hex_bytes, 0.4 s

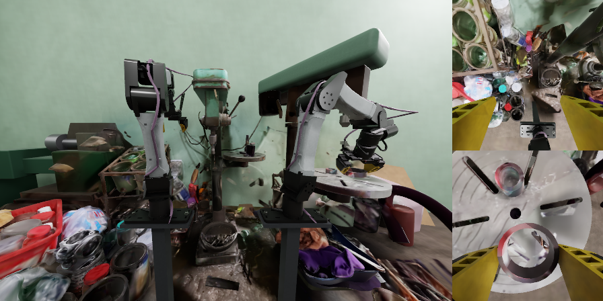R 562 157 565, 15 90 41, 98 -7 -21, 79. L -273 -25 691, -2 89 46, 100 1 3, 94. Camera 655, 0 12 99, 100 0 0

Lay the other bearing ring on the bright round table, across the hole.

77F7DE82E81079E7E26A1800800800800800800000
